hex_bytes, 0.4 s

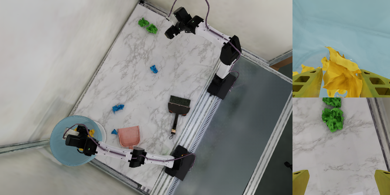R 162 1195 615, -35 87 34, 69 0 73, 88. L -418 1209 -42, -54 78 31, 35 -13 93, 43. Camera 1344, 0 99 14, 100 0 0

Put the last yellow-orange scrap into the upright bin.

8008008008008008000AF8677D175F86685F8005D8
